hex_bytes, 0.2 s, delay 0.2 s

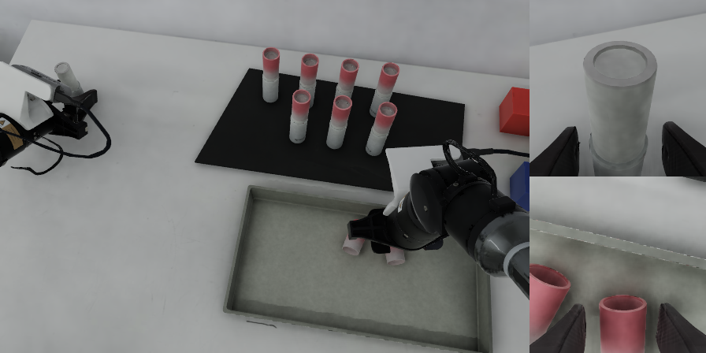R 173 655 258, -2 98 19, 100 0 7, 38. L -290 647 492, 44 39 81, 88 -2 -47, 44. Camera 681, 0 88 47, 100 0 0

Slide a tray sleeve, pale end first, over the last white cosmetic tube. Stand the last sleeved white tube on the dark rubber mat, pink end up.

80280680380080080091E8047FF7FE800800800815
